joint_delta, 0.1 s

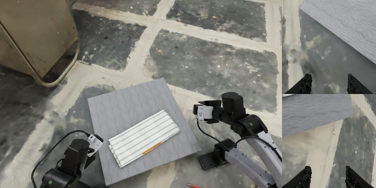R joints 9 32 39 -47 -7 -71, 211 -275 192, 73 24 -63, 68 -24 69, 43. L joints -37 30 42 -59 -21 29, 179 272 185, 72 -9 -69, -61 -56 -56, 43. Camera -118 107 939, 53 -15 -83, -27 -96 0

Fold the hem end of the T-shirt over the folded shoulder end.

R475508521492406447501 L677513521547755659501
